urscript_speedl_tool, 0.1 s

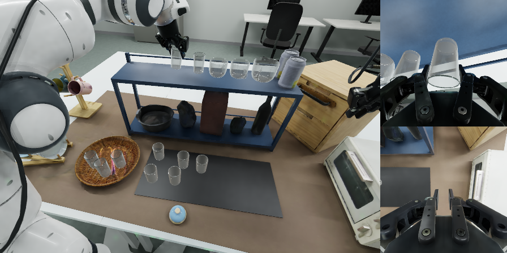R 483 296 387, 4 97 26, 99 0 -15, 22. L -48 270 755, 22 88 42, -89 0 46, 52. Camera 700, 1 68 73, 100 -2 0

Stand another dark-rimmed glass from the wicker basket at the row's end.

speedl(in_tool([0.000, 0.000, 0.000, 0.00, 0.00, 0.00]), a=5) # right
rq_move(192) # right
speedl(in_tool([0.010, 0.000, 0.018, 0.00, 0.00, 0.00]), a=5) # left
rq_move(221) # left
